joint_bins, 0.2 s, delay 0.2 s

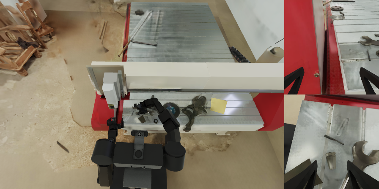R joints -50 6 46 -50 -29 71 47, 476 38 45, -9 56 -82, 98 18 1, 52. L joints -16 -4 2 115 5 -1 -29, 372 226 79, 94 -1 -35, -1 -100 0, 99. Camera -187 -18 1351, 55 2 -83, 5 -100 1

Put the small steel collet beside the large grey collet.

128 127 135 130 133 125 119 132 128 128 128 128 128 128 128 253
